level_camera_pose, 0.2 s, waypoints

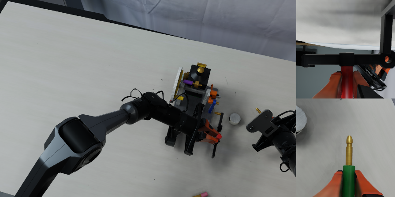R 380 843 316, 7 72 69, 68 -54 49, 13. L 198 817 254, 89 35 -30, 30 6 95, 13. Camera 895, 0 91 42, 100 0 0
R595711329507572569568446549013 L550704314589535470530506595013

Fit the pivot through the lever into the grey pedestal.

R590709327497569573554440559000 L550704314589535470530507595000
